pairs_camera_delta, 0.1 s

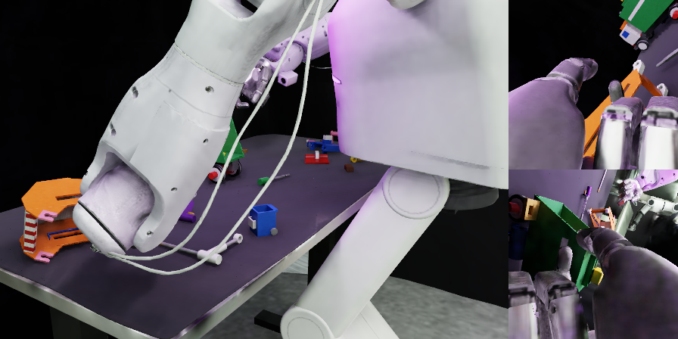R -12 -177 1253, 2 74 -68, 76 -45 -47, 14, tips -36 -84 196, -33 -102 193, -18 -75 99, 1 -78 91, 19 -87 80. L -186 8 747, 17 -50 85, -32 79 53, 24, tips -43 79 196, -41 110 196, -17 75 101, 3 76 93, 21 82 84. Camera 338, 0 -97 -26

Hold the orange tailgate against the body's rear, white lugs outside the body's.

R: position x=+0 y=+0 z=+0 grip=+2 thumb thumb_x=+0 thumb_y=+0 thumb_z=+0 index index_x=+0 index_y=+0 index_z=+0 | L: position x=-11 y=+8 z=-2 rotation rx=-0.2 ry=-0.4 rz=-0.5 grip=+3 thumb thumb_x=+0 thumb_y=+1 thumb_z=+0 index index_x=+0 index_y=-1 index_z=+0
